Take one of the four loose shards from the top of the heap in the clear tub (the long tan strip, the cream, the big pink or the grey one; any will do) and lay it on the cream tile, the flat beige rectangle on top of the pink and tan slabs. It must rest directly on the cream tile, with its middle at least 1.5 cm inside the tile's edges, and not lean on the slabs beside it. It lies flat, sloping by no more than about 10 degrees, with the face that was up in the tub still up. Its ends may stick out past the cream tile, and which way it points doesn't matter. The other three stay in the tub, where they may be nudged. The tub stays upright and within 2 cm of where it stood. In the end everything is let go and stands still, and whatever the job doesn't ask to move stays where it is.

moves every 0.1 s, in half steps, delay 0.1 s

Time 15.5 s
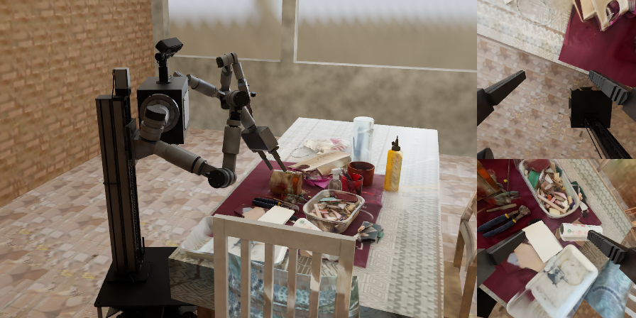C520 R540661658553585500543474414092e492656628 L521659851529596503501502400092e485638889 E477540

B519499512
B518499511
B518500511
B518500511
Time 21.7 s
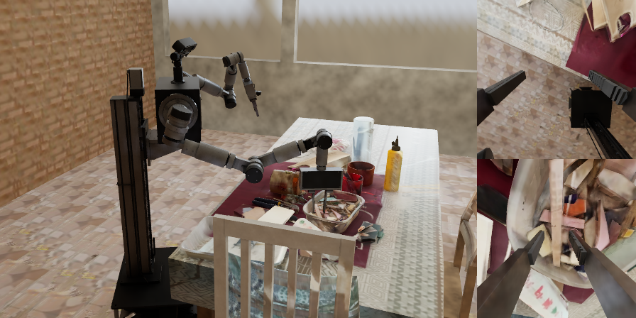C520 R582710667500600499600500502036e518658661 L528659860529596505508502400092e490638895 E477540

R502506499
R502506499
R500506500
R500506500
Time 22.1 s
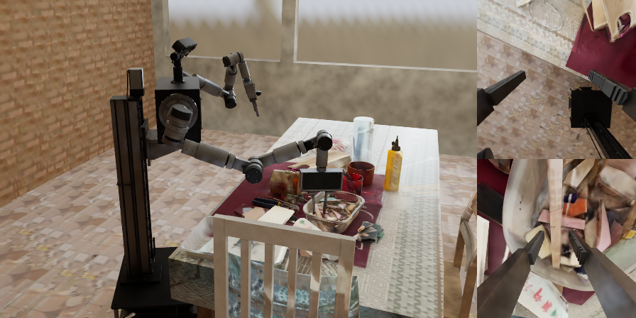C520 R582711667501600499600499502036e518658661 L528659860529596505508502400092e490638895 E477540

R500506500
R500500500
R500500500
R500500500
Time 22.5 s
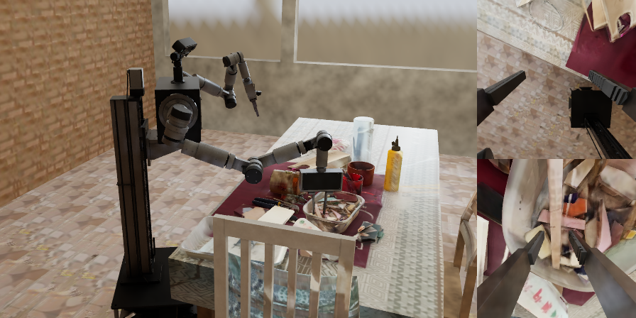C520 R582711667501600500600499503036e518658661 L528659860529596505508502400092e490638895 E477540

R500498500
R499496498
R499498498
R500500500500500500470
R500500500500500500470
R500500500500500500480
R500500500500500500493
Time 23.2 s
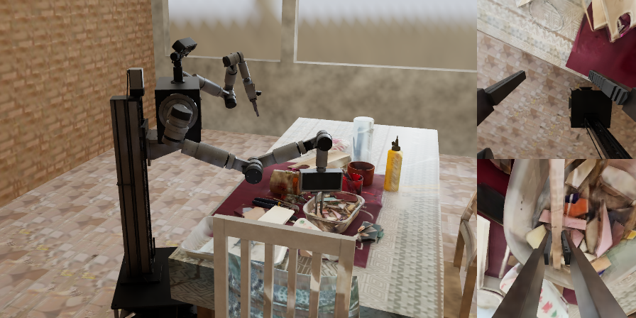C520 R582711667500600500600500503013e518658661 L528659860529596505508502400092e490638895 E477540

R500500500500500500494
R500500500500500500494
hold
R500488500
R500476500
R500460500
R500448500
R487444498
